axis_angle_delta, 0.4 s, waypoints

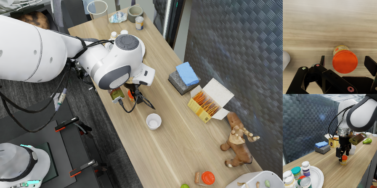R 507 82 46, 0 0 -100, -2 100 0, 85. Camera 376 -274 813, 19 40 -90, 90 -44 0

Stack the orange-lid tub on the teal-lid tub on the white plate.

position: 0.2 0.0 0.0; rotation: -0.46 -0.06 -0.88 0.7; gripper: 8.5
